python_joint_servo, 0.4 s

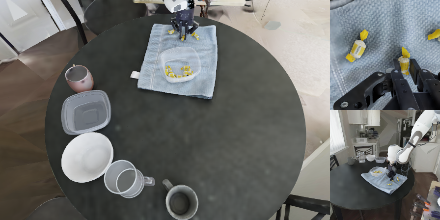R joints 126 -30 -137 -136 -42 151 41, 483 -42 29, -1 1 -100, 28 96 0, 21. Camera 1220 -106 676, -45 -1 -89, -4 100 0
arm.servo_j([2.205, -0.528, -2.393, -2.377, -0.738, 2.642, 0.717])
arm.gripper.move(0.021)

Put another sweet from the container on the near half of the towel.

arm.servo_j([2.199, -0.459, -2.350, -2.384, -0.730, 2.606, 0.708])
arm.gripper.move(0.027)
